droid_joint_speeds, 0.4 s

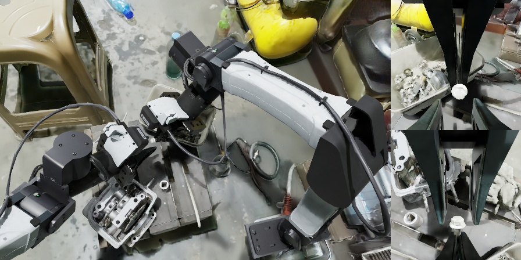R joints 29 108 86 -64 -46 -85, 261 -30 141, -31 66 -69, 91 42 0, 4. L joints -43 80 33 20 20 9, 249 2 135, 38 -82 -42, -91 -42 1, 27. Camera 57 -2 716, 33 -18 -93, -21 -97 11

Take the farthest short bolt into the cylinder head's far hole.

[0.00, -0.02, -0.01, 0.01, -0.01, -0.01, 1.00, 0.00, 0.00, 0.00, 0.02, 0.00, 0.00, 0.74]
